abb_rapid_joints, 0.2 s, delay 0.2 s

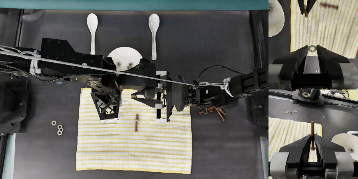R joints -2 20 47 0 -58 -11, 16 7 96, 3 99 -16, 98 0 19, 4. L joints -1 6 5 0 75 -8, -6 74 160, -1 -6 -100, -99 -13 2, 14. Camera -162 6 797, 27 1 -96, 2 -100 -1
T_ROB_R: MoveAbsJ [-2.2,20.4,46.6,-0.5,-57.7,-10.9], vmax, fine, tool0;
T_ROB_R: g_MoveTo 4.2;
T_ROB_L: MoveAbsJ [-0.7,6.4,5.5,-0.4,74.8,-8.4], vmax, fine, tool0;
T_ROB_L: g_MoveTo 14.1;

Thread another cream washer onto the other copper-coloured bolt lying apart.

T_ROB_R: MoveAbsJ [-0.9,25.6,43.9,-0.4,-68.1,-3.8], vmax, fine, tool0;
T_ROB_R: g_MoveTo 0.0;
T_ROB_L: MoveAbsJ [0.3,8.9,0.3,-0.5,75.4,-2.9], vmax, fine, tool0;
T_ROB_L: g_MoveTo 0.0;
